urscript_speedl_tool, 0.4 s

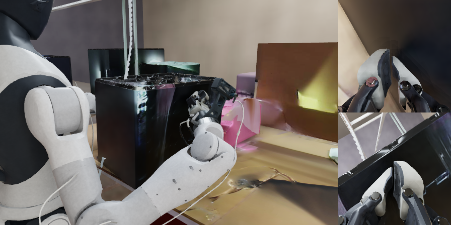R 83 147 855, -11 -47 88, 74 55 39, 0. L -158 379 1160, 83 51 -20, 10 -51 -86, 0. Camera 451, 0 24 97, 100 1 0

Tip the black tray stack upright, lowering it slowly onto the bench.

speedl(in_tool([0.013, 0.018, -0.020, 0.00, 0.02, 0.01]), a=5) # right
rq_move(255) # right
speedl(in_tool([0.000, -0.014, -0.003, 0.01, 0.00, 0.02]), a=5) # left
rq_move(255) # left
